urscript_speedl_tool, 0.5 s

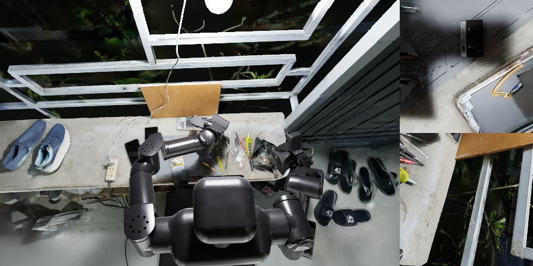R 352 1032 319, -30 57 77, 93 0 37, 105. L 69 1203 354, 0 100 0, 56 0 83, 26. Camera 1216, 0 95 32, 100 0 0

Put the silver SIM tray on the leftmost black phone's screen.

speedl(in_tool([0.000, 0.000, 0.000, 0.00, 0.00, 0.00]), a=5) # right
rq_move(0) # right
speedl(in_tool([-0.001, 0.001, -0.001, 0.00, 0.00, 0.00]), a=5) # left
rq_move(251) # left
